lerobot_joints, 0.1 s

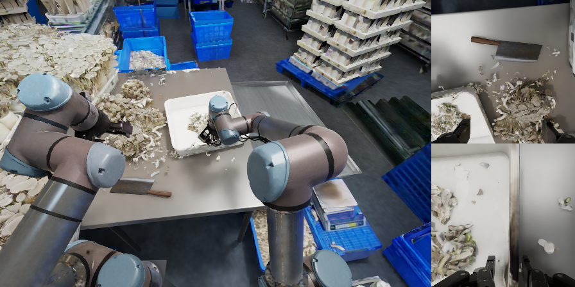R joints 108 -62 94 -134 -91 -85, 615 27 93, 20 5 -98, -95 -23 -21, 36. L joints 72 -125 113 -103 -81 -15, 378 365 407, 47 1 -89, 0 100 1, 88. Camera -97 45 917, 65 -2 -76, -2 -100 1
{"right_j1.pos": 107.9, "right_j2.pos": -61.6, "right_j3.pos": 94.1, "right_j4.pos": -134.5, "right_j5.pos": -91.2, "right_j6.pos": -85.4, "right_grip.pos": 41, "left_j1.pos": 72.1, "left_j2.pos": -125.4, "left_j3.pos": 113.0, "left_j4.pos": -103.3, "left_j5.pos": -81.1, "left_j6.pos": -15.3, "left_grip.pos": 100}

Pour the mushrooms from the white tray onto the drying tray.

{"right_j1.pos": 107.8, "right_j2.pos": -59.7, "right_j3.pos": 94.4, "right_j4.pos": -136.6, "right_j5.pos": -91.2, "right_j6.pos": -85.4, "right_grip.pos": 41, "left_j1.pos": 72.1, "left_j2.pos": -125.4, "left_j3.pos": 113.0, "left_j4.pos": -103.3, "left_j5.pos": -81.1, "left_j6.pos": -15.3, "left_grip.pos": 100}
